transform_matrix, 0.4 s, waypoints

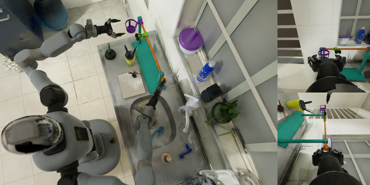R 612 182 312, 70 71 0, -1 0 100, 26. L 477 619 334, 97 3 -23, 3 -100 0, 101. Camera 347 -166 1444, 8 28 -96, 96 -29 0
right matrix: -0.713 -0.005 0.701 0.612 0.701 0.000 0.713 0.182 -0.004 1.000 0.004 0.312; gripper: 0.026
left matrix: 0.231 0.027 0.973 0.477 0.006 -1.000 0.026 0.619 0.973 0.000 -0.231 0.334; gripper: 0.101

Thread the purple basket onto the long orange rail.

right matrix: -0.715 -0.004 0.699 0.611 0.699 0.000 0.715 0.193 -0.003 1.000 0.003 0.312; gripper: 0.000
left matrix: 0.231 0.026 0.973 0.477 0.006 -1.000 0.026 0.619 0.973 0.000 -0.231 0.334; gripper: 0.102
